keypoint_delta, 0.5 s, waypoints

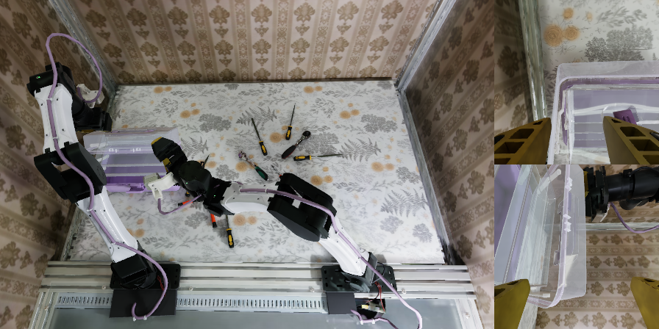R -279 749 463, -71 4 70, -2 -100 3, 93. L -499 774 568, 1 99 16, 100 -1 0, 45. Camera 954, -4 87 49, 100 5 0

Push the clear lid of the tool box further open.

R477505522503506498497506501 L499496502484499510512498511
